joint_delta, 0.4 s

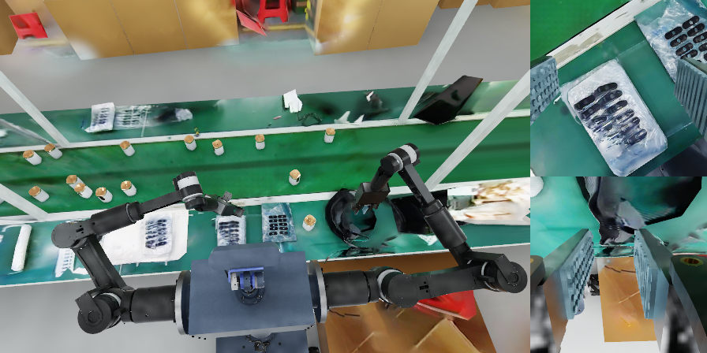R joints 20 5 -111 98 107 29, 321 -442 281, 1 -1 -100, -3 -100 1, 27. L joints -21 58 -107 88 -76 137, 384 67 277, 37 -24 -90, -55 -83 -1, 71. Camera -137 -40 1398, 50 -3 -87, -8 -100 -1

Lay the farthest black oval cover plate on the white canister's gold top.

R464585551481475421499 L502507504501504498501
